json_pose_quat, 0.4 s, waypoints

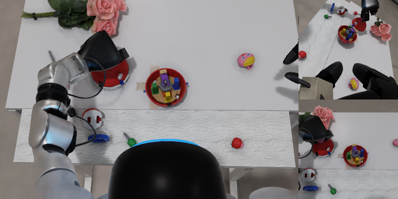R 299 -249 204, 13 83 -55, 89 15 44, 16, tips -8 66 125, -12 89 122, -48 36 55. L 400 153 72, 27 7 -96, 32 -95 2, 26, tips 18 67 124, 18 100 129, 51 47 52. Camera -1 2 845, 35 5 -93, -1 -100 -6
{"right": {"position": [0.299, -0.249, 0.204], "rotation": [0.200, -0.489, -0.731, -0.432], "gripper": 0.016, "thumb": [-0.008, 0.066, 0.125], "index": [-0.012, 0.089, 0.122], "middle": [-0.048, 0.036, 0.055]}, "left": {"position": [0.400, 0.153, 0.072], "rotation": [0.015, -0.977, -0.162, -0.141], "gripper": 0.026, "thumb": [0.018, 0.067, 0.124], "index": [0.018, 0.100, 0.129], "middle": [0.051, 0.047, 0.052]}}

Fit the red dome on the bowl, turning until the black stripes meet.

{"right": {"gripper": 0.022, "index": [-0.012, 0.088, 0.122]}, "left": {"position": [0.396, 0.151, 0.099], "rotation": [0.039, -0.974, -0.167, -0.151], "gripper": 0.000, "thumb": [0.018, 0.068, 0.124]}}
